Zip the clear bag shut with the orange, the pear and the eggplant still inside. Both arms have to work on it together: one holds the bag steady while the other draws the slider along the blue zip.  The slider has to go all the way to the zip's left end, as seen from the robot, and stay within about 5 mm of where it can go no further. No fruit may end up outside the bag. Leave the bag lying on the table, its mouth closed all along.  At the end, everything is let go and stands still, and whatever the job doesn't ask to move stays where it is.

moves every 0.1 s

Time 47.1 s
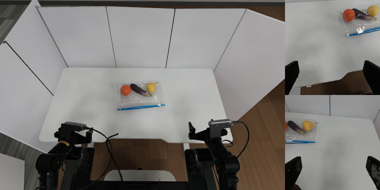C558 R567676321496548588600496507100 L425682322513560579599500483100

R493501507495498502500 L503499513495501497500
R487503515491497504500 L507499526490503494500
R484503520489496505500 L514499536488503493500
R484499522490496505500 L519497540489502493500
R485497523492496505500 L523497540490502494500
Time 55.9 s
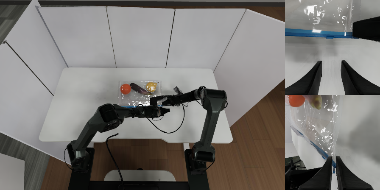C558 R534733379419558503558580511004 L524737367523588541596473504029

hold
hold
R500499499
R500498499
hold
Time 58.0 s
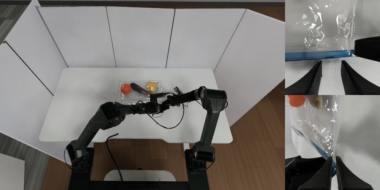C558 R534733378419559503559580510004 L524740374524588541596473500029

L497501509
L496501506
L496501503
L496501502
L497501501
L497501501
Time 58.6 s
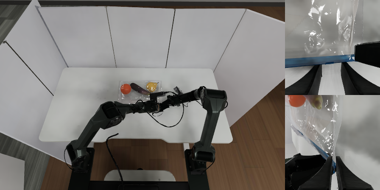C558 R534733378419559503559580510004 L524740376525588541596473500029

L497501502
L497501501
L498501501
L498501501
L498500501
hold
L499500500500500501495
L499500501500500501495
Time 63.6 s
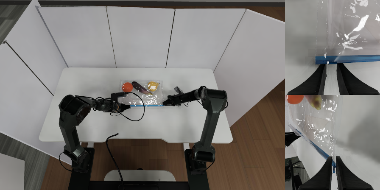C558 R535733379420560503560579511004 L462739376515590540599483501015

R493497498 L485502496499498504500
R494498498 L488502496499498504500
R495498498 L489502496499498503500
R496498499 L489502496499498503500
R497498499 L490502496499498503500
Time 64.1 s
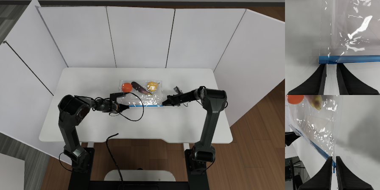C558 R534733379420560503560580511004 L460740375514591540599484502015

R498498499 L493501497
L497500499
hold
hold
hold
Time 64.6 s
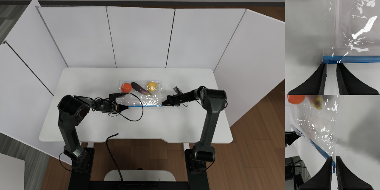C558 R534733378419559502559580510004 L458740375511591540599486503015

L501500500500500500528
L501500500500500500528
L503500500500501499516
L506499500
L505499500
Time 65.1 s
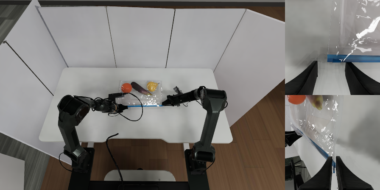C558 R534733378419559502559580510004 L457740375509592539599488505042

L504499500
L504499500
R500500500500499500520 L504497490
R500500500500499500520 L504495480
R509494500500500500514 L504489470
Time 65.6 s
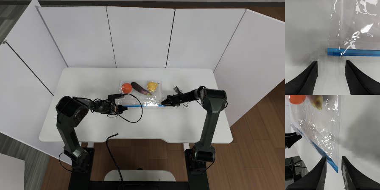C558 R534733378419559502559580510022 L457739371510591539599487505042

R517488499 L504484465
R522484499 L502482466
R516487500 L499488477
R523474501506505501517 L498481478
R532460502510512502517 L499470476
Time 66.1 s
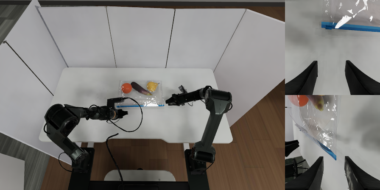C558 R541729378419558504558581509031 L459732361513591540599485504042

R525467500509510502508 L498476480
R513481501505506501500 L497490487
R502494500 L497500493
R498497499 L499502496
R498497499 L499501497
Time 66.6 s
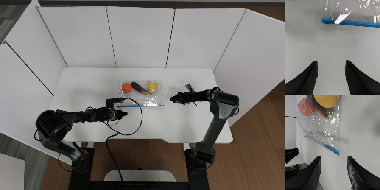C558 R548721379419557516558581509039 L459725357512591540599486504042

R498497499 L498501497
R499498500 L498501498
R499499500 L499501498
hold
hold
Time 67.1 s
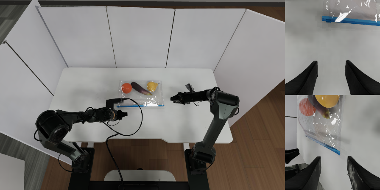C558 R548720379419557516558581510039 L458726356511591540599487504042

hold
hold
hold
hold
hold
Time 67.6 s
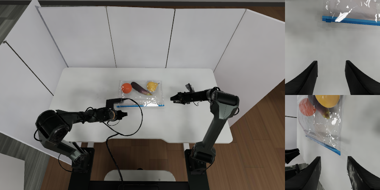C558 R548720379419557516558581510039 L458726356511591540599487504042

hold
hold
hold
hold
hold
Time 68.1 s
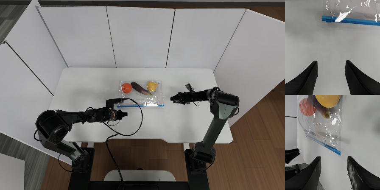C558 R548720379419557516558581510039 L458726356511591540599487504042

hold
hold
hold
hold
hold
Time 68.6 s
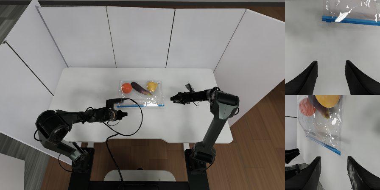C558 R548720379419557516558581510039 L458726356511591540599487504042

done
